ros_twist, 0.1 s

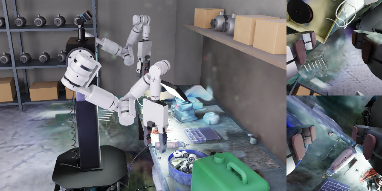R 394 -433 87, 1 3 -100, -55 83 2, 101. L 442 440 259, -8 -2 -100, -65 -76 7, 102. Camera 134 -1829 914, 13 93 -34, 99 -14 0

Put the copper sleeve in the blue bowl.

right_twist: {linear: {x: 0.057, y: -0.007, z: -0.059}, angular: {x: -0.08, y: -0.01, z: 0.75}}
right_gripper: {position: 0.101}
left_twist: {linear: {x: 0.000, y: 0.000, z: 0.000}, angular: {x: 0.00, y: 0.00, z: 0.00}}
left_gripper: {position: 0.102}
